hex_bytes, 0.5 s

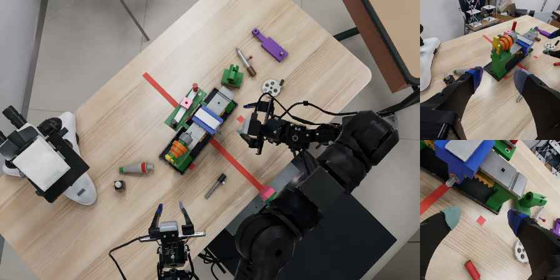R 97 1301 373, -70 58 42, 20 -40 89, 67. L -102 1183 107, -8 26 96, 100 0 9, 44. Camera 1402, 0 97 23, 100 0 0

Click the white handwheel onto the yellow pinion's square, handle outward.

71692B7E59564E15185758008008008008008008F4
